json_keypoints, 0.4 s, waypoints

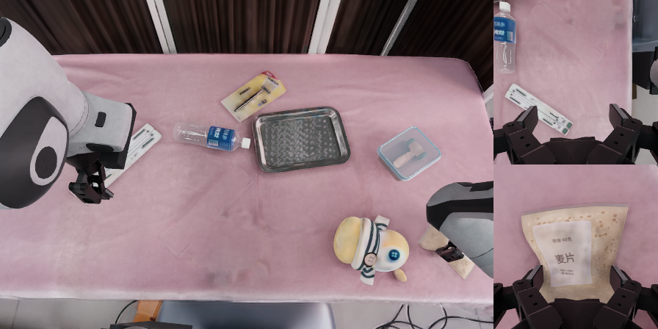R 336 -480 16, 1 0 -100, -78 63 -1, 77. L 334 262 313, 2 0 -100, -100 -2 -2, 85. Camera 126 -7 868, 40 5 -92, 9 -100 -2
{"right": {"points": [334.2, -480.5, 135.9, 373.6, -510.9, 16.3, 298.2, -449.5, 15.4]}, "left": {"points": [331.1, 262.1, 432.5, 281.5, 260.6, 311.3, 386.4, 262.8, 313.8]}}

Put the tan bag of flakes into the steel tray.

{"right": {"points": [337.5, -470.6, 165.9, 367.6, -495.6, 45.8, 306.5, -445.3, 46.0]}}
